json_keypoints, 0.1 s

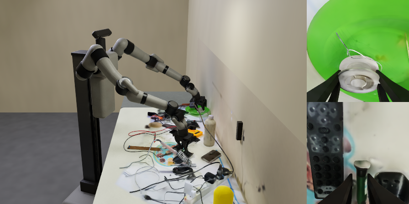R 580 -155 19, 7 9 -99, 95 -31 4, 20. L 544 439 31, 29 19 -94, -95 19 -25, 48. Camera 938 -1578 827, -34 88 -34, 93 36 0
{"right": {"points": [571.0, -165.9, 138.0, 560.6, -148.8, 18.0, 598.6, -161.1, 19.6]}, "left": {"points": [509.1, 416.8, 144.0, 511.6, 445.9, 22.8, 576.0, 432.9, 40.1]}}

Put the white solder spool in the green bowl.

{"right": {"points": [570.5, -167.2, 135.2, 561.4, -150.5, 14.9, 600.4, -163.4, 17.2]}, "left": {"points": [509.2, 416.5, 144.1, 533.0, 441.2, 28.5, 555.0, 436.8, 34.5]}}
